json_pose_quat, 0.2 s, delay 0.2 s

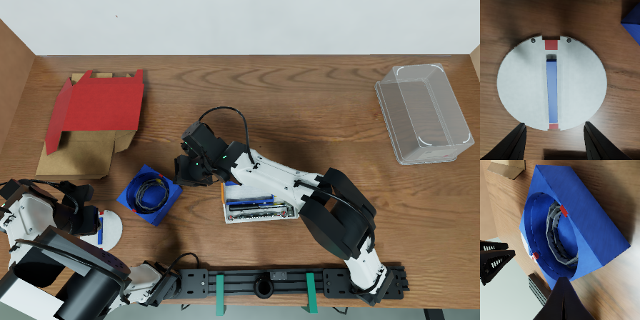R 260 239 100, -11 75 -65, 8 -65 -76, 0. L 143 465 71, 0 0 -100, 14 -99 0, 43. Camera 32 53 820, 37 2 -93, 0 -100 -2
{"right": {"position": [0.260, 0.239, 0.100], "rotation": [0.416, -0.907, -0.061, 0.032], "gripper": 0.000}, "left": {"position": [0.143, 0.465, 0.071], "rotation": [0.002, -0.998, -0.070, 0.000], "gripper": 0.043}}

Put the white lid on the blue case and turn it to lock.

{"left": {"position": [0.143, 0.469, 0.037], "rotation": [-0.002, -0.997, -0.072, 0.006], "gripper": 0.042}}
